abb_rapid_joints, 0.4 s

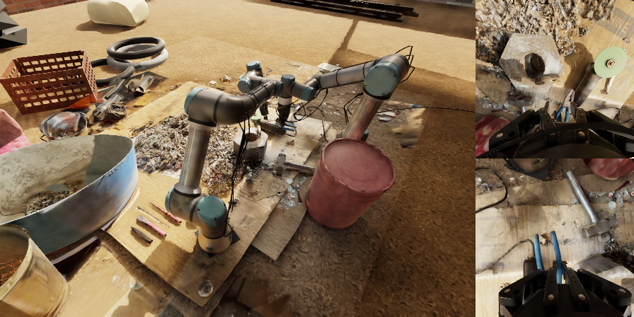R joints 104 -97 127 -120 -90 -5, 344 -227 130, -1 0 -100, -32 95 0, 15. L joints 30 -57 68 -106 -107 74, 416 -162 198, -21 -21 -96, 72 -70 0, 51. Camera -548 702 1042, 60 -41 -68, -56 -83 0
T_ROB_R: MoveAbsJ [103.7,-96.9,126.8,-119.6,-89.9,-4.9], vmax, fine, tool0;
T_ROB_R: g_MoveTo 15.5;
T_ROB_L: MoveAbsJ [29.7,-56.8,68.3,-106.1,-106.6,73.6], vmax, fine, tool0;
T_ROB_L: g_MoveTo 51.4;

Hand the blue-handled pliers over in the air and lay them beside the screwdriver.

T_ROB_R: MoveAbsJ [103.6,-99.1,123.7,-114.5,-90.2,-15.0], vmax, fine, tool0;
T_ROB_R: g_MoveTo 0.0;
T_ROB_L: MoveAbsJ [30.0,-54.3,64.0,-104.3,-109.2,74.9], vmax, fine, tool0;
T_ROB_L: g_MoveTo 51.8;
